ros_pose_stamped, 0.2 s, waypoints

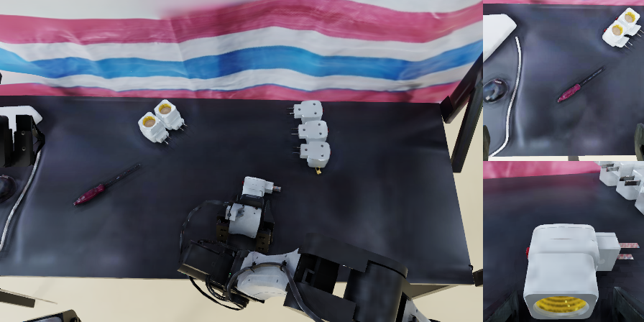R 276 -3 15, 92 -18 -35, -18 -98 3, 63. L 278 356 310, 47 -1 -88, 0 -100 1, 98. Camera 1 -8 877, 39 3 -92, 2 -100 -2
right_pose: {position: {x: 0.2758, y: -0.0031, z: 0.0152}, orientation: {x: 0.818, y: -0.066, z: 0.568, w: 0.066}}
right_gripper: {position: 0.0635}
left_pose: {position: {x: 0.2777, y: 0.3563, z: 0.3103}, orientation: {x: 0.971, y: 0.002, z: 0.240, w: 0.005}}
left_gripper: {position: 0.0982}

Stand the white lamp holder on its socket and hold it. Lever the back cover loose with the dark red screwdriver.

right_pose: {position: {x: 0.2771, y: 0.0001, z: 0.0390}, orientation: {x: 0.866, y: -0.091, z: 0.489, w: 0.055}}
right_gripper: {position: 0.0648}
left_pose: {position: {x: 0.2796, y: 0.3549, z: 0.2877}, orientation: {x: 0.968, y: -0.040, z: 0.248, w: 0.019}}
left_gripper: {position: 0.0921}
